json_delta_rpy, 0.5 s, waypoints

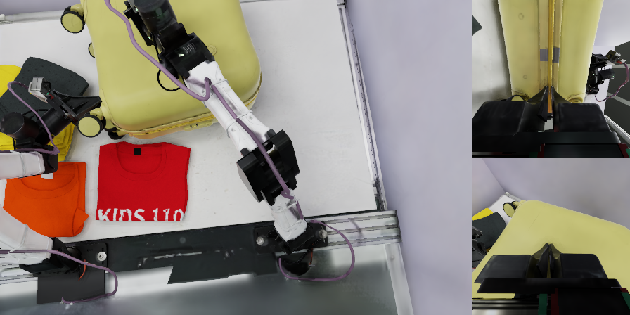R 542 8 253, 81 46 -36, 50 -87 1, 0. L 412 180 121, 68 -73 -4, 5 -1 100, 9. Camera 66 -159 885, 20 -2 -98, -10 -100 0

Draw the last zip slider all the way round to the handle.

{"right": {"position": {"x": 8.5, "y": 5.2, "z": -2.0}, "rotation": {"roll": 1.2, "pitch": -1.6, "yaw": 0.0}}, "left": {"position": {"x": 3.8, "y": 1.8, "z": -0.1}, "rotation": {"roll": 0.4, "pitch": -0.5, "yaw": 1.7}, "grip": 0.09}}
